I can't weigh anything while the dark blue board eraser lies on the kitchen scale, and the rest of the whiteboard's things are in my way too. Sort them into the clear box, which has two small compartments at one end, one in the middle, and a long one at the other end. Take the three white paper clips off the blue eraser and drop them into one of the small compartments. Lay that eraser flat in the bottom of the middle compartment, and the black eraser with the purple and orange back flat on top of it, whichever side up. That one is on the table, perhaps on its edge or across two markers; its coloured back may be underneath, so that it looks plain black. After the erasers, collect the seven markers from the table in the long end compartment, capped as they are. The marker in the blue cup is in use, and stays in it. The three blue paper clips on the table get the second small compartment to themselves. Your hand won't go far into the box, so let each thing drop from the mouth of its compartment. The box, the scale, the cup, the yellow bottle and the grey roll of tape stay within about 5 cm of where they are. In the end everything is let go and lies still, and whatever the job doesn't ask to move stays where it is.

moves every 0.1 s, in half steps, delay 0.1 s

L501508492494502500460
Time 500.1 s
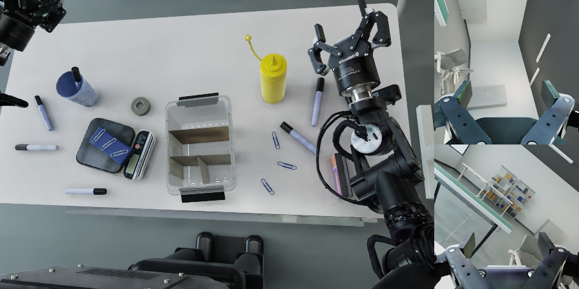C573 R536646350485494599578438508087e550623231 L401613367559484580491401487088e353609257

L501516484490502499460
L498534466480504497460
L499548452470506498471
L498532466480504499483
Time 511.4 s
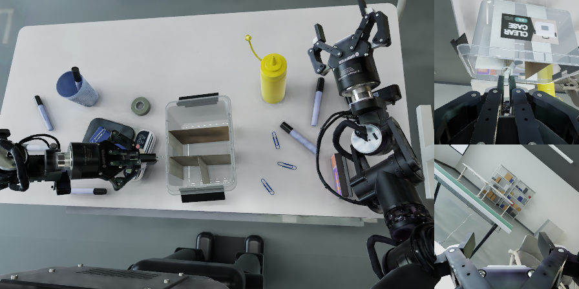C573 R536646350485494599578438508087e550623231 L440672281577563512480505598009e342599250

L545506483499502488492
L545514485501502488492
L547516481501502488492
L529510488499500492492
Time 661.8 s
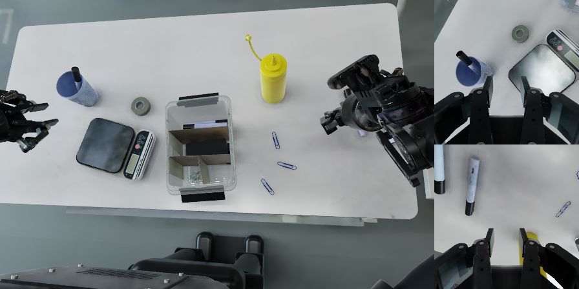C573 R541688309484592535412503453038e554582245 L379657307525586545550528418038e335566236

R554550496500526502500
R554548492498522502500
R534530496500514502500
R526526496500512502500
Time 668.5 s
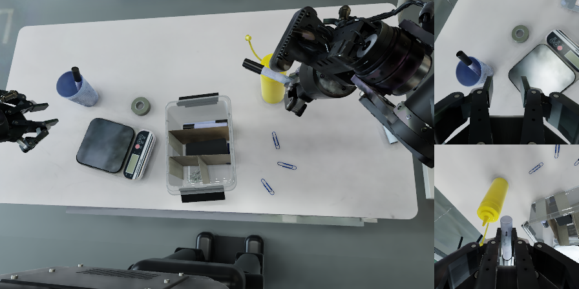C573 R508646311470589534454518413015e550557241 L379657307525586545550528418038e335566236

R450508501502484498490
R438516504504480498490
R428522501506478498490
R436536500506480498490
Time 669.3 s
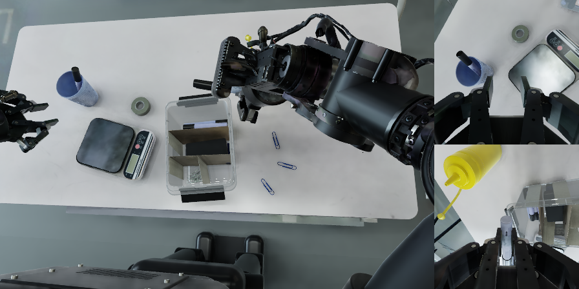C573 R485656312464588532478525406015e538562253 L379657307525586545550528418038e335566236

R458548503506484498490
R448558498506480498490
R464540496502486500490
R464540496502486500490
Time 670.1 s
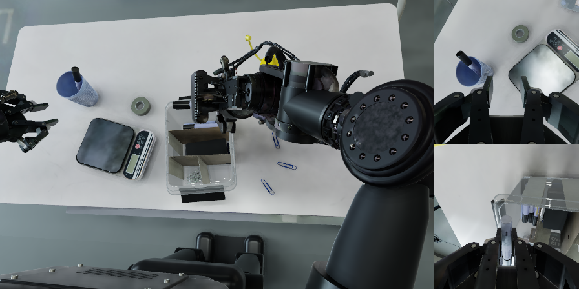C573 R470672313459586530498532405015e528573261 L379657307525586545550528418038e335566236

R482532499502494500490
R488532497502494500490
R492526499
R494520496500496498490
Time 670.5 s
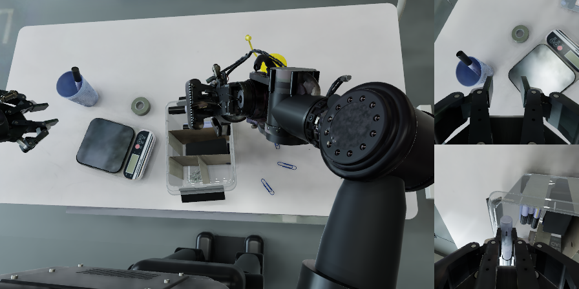C573 R467677313458585530502534406015e525577263 L379657307525586545550528418038e335566236

R494518498
R496514498
R498516496
R500516498
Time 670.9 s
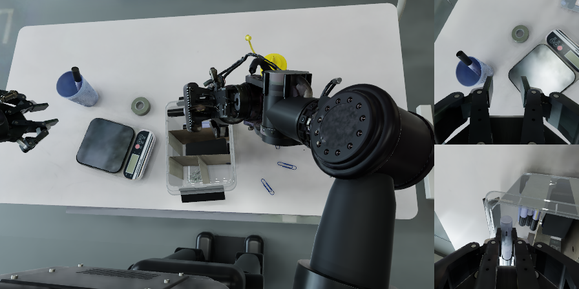C573 R465679313458586530503534406015e524580264 L379657307525586545550528418038e335566236

R502518498
R502512498
R502506498
hold
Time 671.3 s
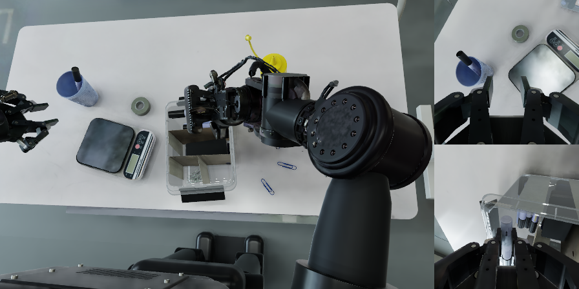C573 R465681313458586530503534406015e523581264 L379657307525586545550528418038e335566236

R502504500
R502504500
R502504498
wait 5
R500500498500498500514
R500500500500498500514
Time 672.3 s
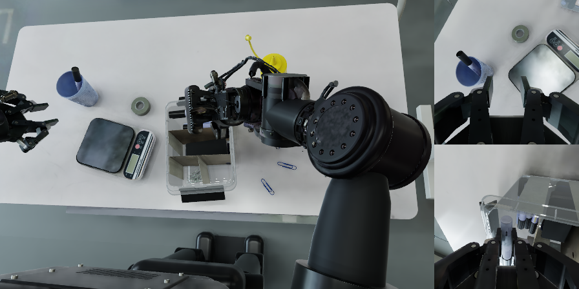C573 R465682313458586529504534406016e523581264 L379657307525586545550528418038e335566236

R502500500500500500512
R502500502
R500500500
hold
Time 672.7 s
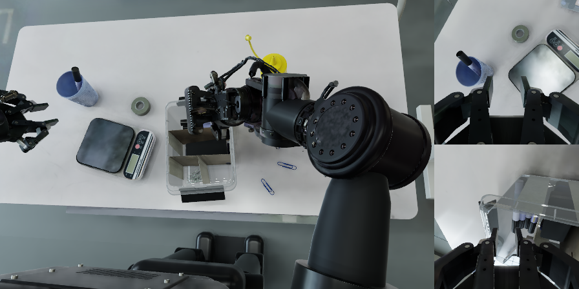C573 R465682312458586529504534406027e523581264 L379657307525586545550528418038e335566236

hold
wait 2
R504490500
R506482498
R528472500498508500500
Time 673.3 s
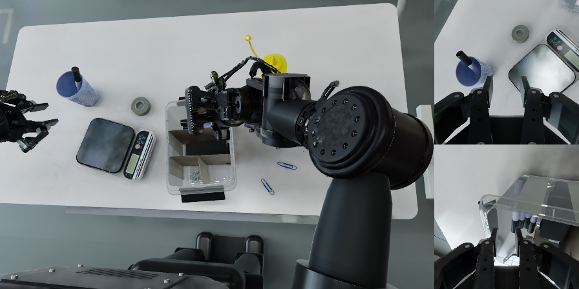C573 R466681312458586529504534406027e525580263 L379657307525586545550528418038e335566236

R546470499496514498500
R564478502496520498500
R572490499494524498500
R572496501494524496500
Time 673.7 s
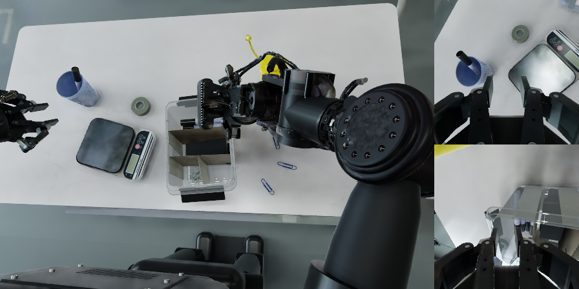C573 R478677312463587531491530405027e531575261 L379657307525586545550528418038e335566236

R570496501494524498500
R572496503494524498500
R576498501496526498500
R572498499496526498500
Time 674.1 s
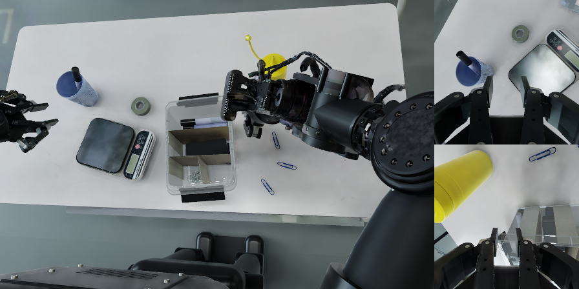C573 R492677312470589533475526407027e537573257 L379657307525586545550528418038e335566236

R574498499496526498500
R574498501496524498500
R574500501496526498500
R576500501496526500500
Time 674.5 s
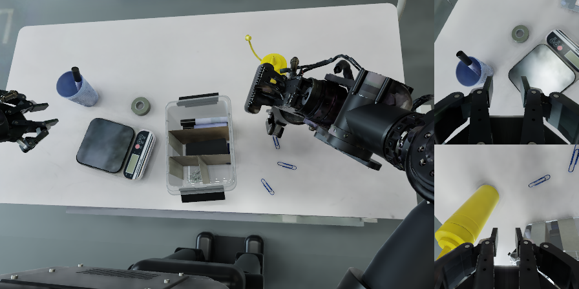C573 R506677312477591535459524412027e543572253 L379657307525586545550528418038e335566236

R576500501498526500500
R576500499498526500500
R576500499498526498500
R576500501498526498500
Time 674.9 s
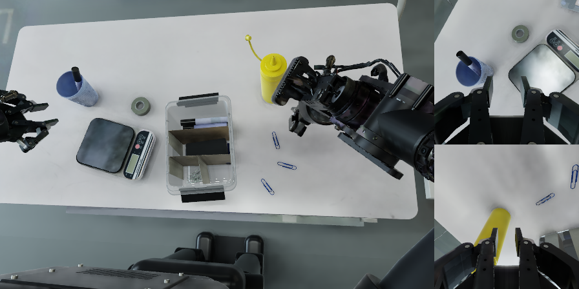C573 R521677311484591537444522420027e549572249 L379657307525586545550528418038e335566236

R576504501500528500500
R578508499500528500500
R574510497500526498500
R570520499500526500500
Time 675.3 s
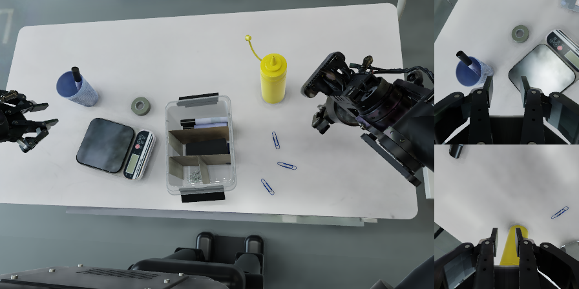C573 R536678311491592539430522432027e552573246 L379657307525586545550528418038e335566236

R568530499502528500500
R564534500502526500500
R558536500502524502500
R560540500502526500500
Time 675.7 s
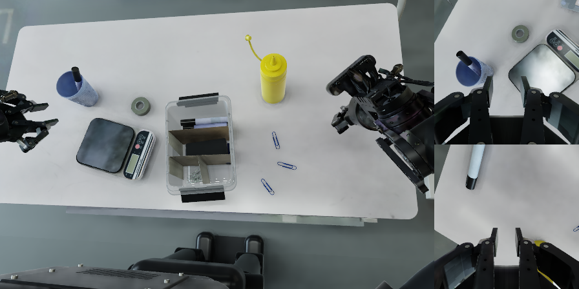C573 R549684311498591541418523447027e554578245 L379657307525586545550528418038e335566236

R558544498502526500500
R554544500504524502500
R556544500504524502500
R554540498504522500500
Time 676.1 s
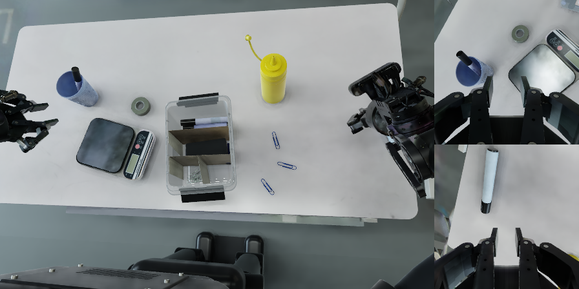C573 R562693311506590543410523463027e555585245 L379657307525586545550528418038e335566236

R532526500502514500500
R524522500502512502500
R522522503504512502500
R522524501502510500500
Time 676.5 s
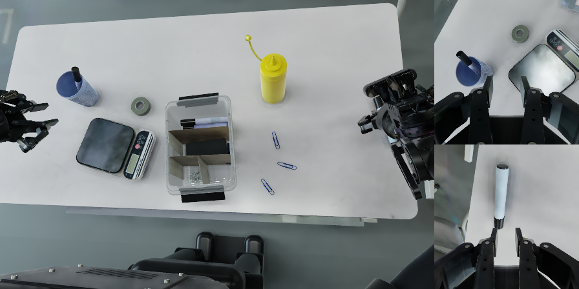C573 R569698311510589544407524473027e555591245 L379657307525586545550528418038e335566236

R516520501502508500500
R510514503502506502500
R508512501502504502500
R506508504
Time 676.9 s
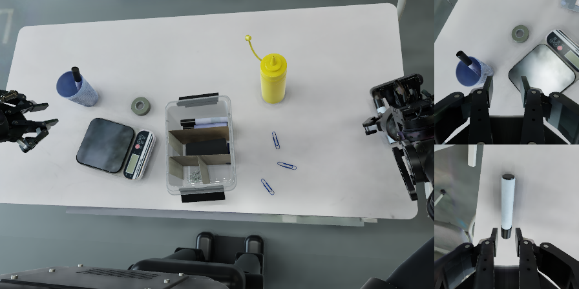C573 R572701311513589544406524478027e554595245 L379657307525586545550528418038e335566236

R504510502500504502500
R504510504
R502512502502504502500
R502510502
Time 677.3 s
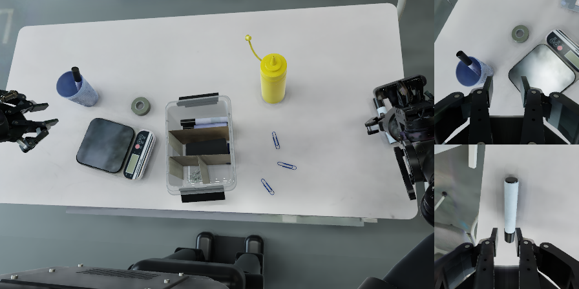C573 R574703311513589544405524481027e553597245 L379657307525586545550528418038e335566236

R498506502
R496500504
R494498504
R496498502
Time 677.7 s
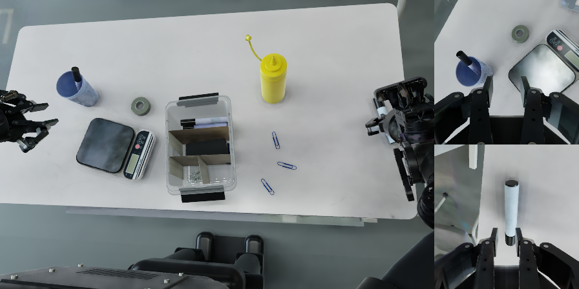C573 R574704311514589544405524481027e553598245 L379657307525586545550528418038e335566236

R496498502
R498498504
hold
hold
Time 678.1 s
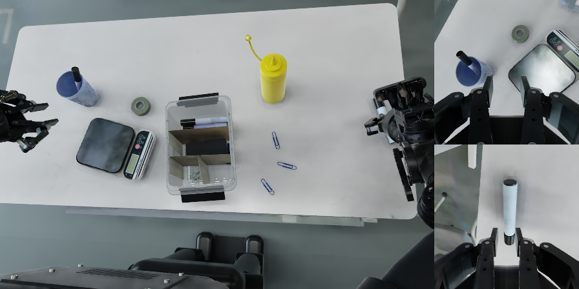C573 R574703311513589545405524481027e553598245 L379657307525586545550528418038e335566236

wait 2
R498506500
R500512500
R500516498
R500518496
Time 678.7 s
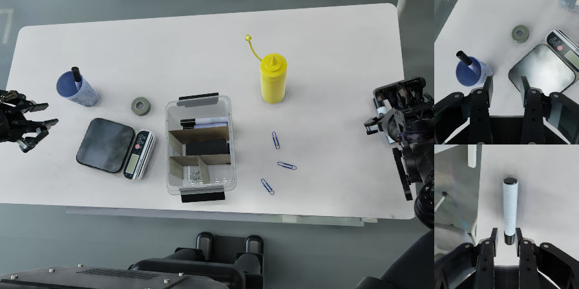C573 R574705312513588545405524481027e552599245 L379657307525586545550528418038e335566236

R498518498
R500518496
R500518498
R500518496
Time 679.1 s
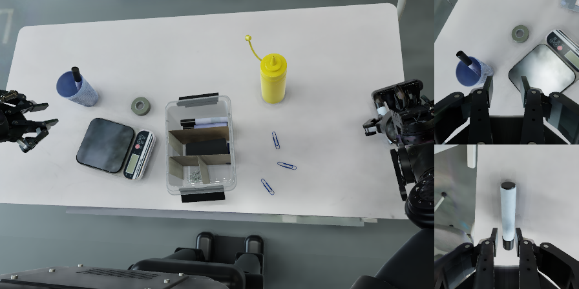C573 R574708312513588545405524481027e551602245 L379657307525586545550528418038e335566236

R498518496
R500514496
R500514498
R500516498
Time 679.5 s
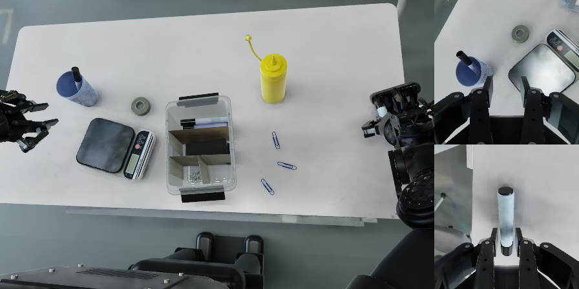C573 R574710312513588545405524481027e550605246 L379657307525586545550528418038e335566236

R498516498
R498512496
R500506498
R500504496498500498473
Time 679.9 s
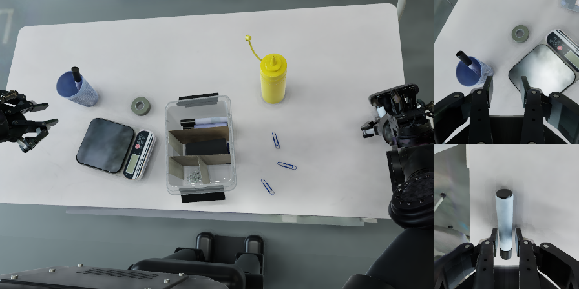C573 R574711312513588545405524481027e549607246 L379657307525586545550528418038e335566236

R500504494498500498473
R498504496498500500483
R500504496498498500483
R500504496500500500483
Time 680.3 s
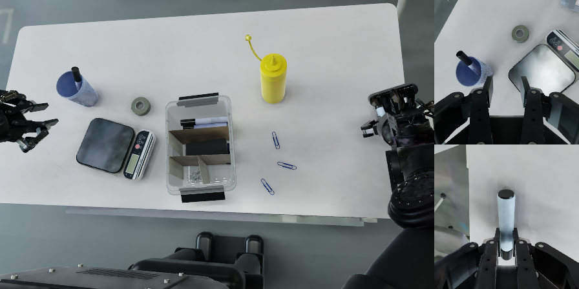C573 R573712312513588545405524481018e549607246 L379657307525586545550528418038e335566236

R500504496
R500500500
hold
hold
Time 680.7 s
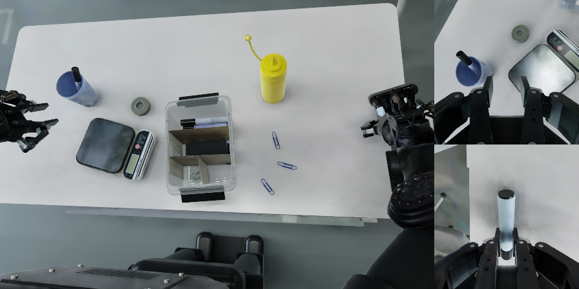C573 R574712312514588545405524481018e549607246 L379657307525586545550528418038e335566236

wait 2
R498490500
R496480500500498500490
R482454501498490498490
R468432504496484498490
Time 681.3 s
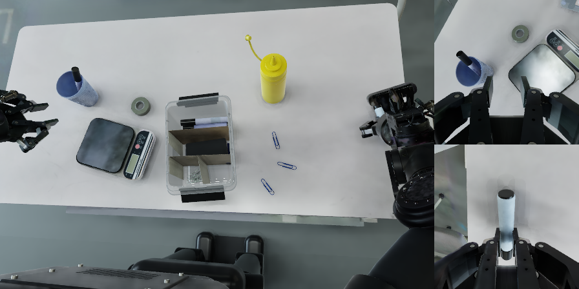C573 R571709311512589543405524478018e550601246 L379657307525586545550528418038e335566236

R442414508494476498490
R428410507494470498490
R418408510494466500490
R420408507494464498490
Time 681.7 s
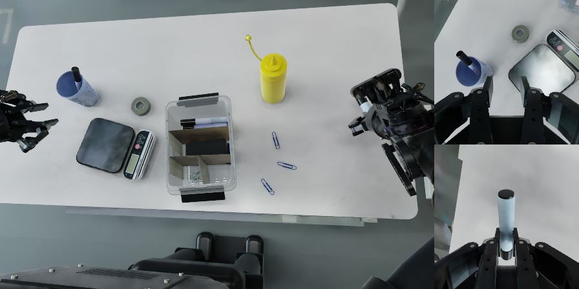C573 R557693310504592539412522458018e553585246 L379657307525586545550528418038e335566236

R418408508496464500490
R416408508496466502490
R414418506496466502490
R410428506496464502490
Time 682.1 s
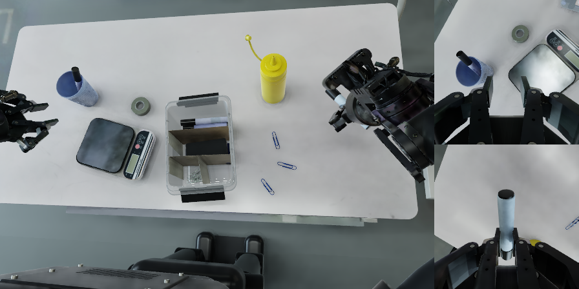C573 R540676310494594534425518436018e552573246 L379657307525586545550528418038e335566236

R416456504498468500490
R420476505500474500490
R422488501498476502490
R450492503500484502490
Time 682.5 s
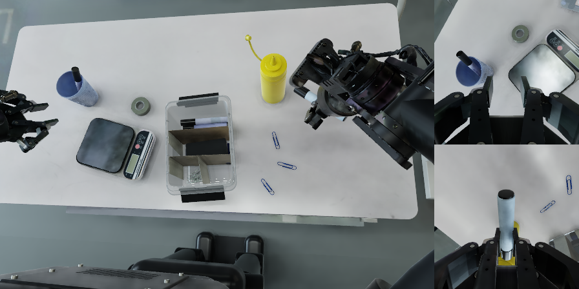C573 R524671310487595530439516422018e548568248 L379657307525586545550528418038e335566236

R452496503500484502490
R438496504500480502490
R420494505500476504490
R446496506502484502490
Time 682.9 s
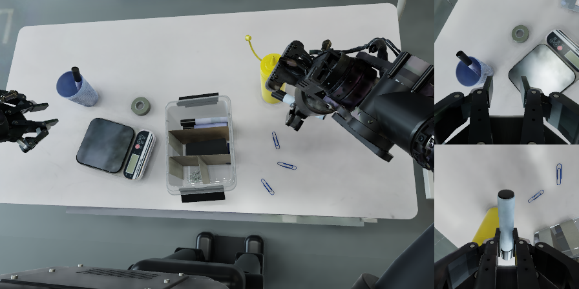C573 R512671310482595527449514415018e544568252 L379657307525586545550528418038e335566236

R448498504502484502490
R436498502502478502490
R420496501500476504490
R446496504502484504490
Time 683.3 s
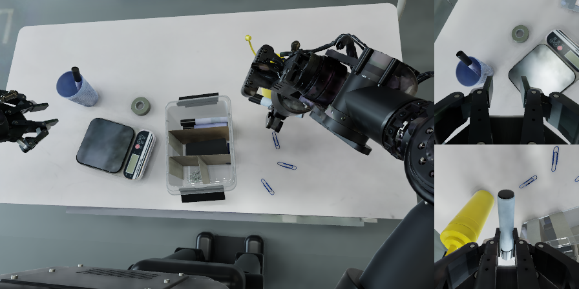C573 R500671310477594524461514409018e539568255 L379657307525586545550528418038e335566236

R446500506502484504490
R436504502502480504490
R422506501502476504490
R448506500502484502490
